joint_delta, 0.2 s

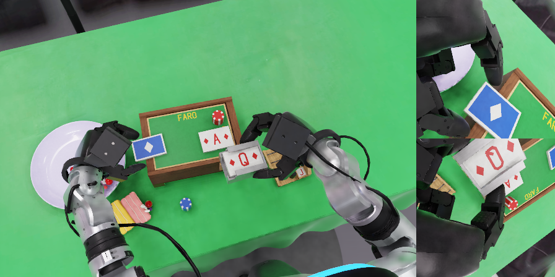R joints -9 -37 15 -43 -10 63 18, 261 -91 167, 2 71 -71, 100 -4 -1, 53, tips 12 47 133, 11 111 128, -32 41 64. L joints -31 12 15 36 37 2 -27, 375 102 93, -5 -77 -63, -100 6 0, 56, tips 1 -51 124, 1 -117 133, -39 -44 57. Camera 72 59 771, 38 -13 -92, -34 -94 0

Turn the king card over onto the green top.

R500500500500500500500483t500500500i500500500 L500501498505503497505507i500500500
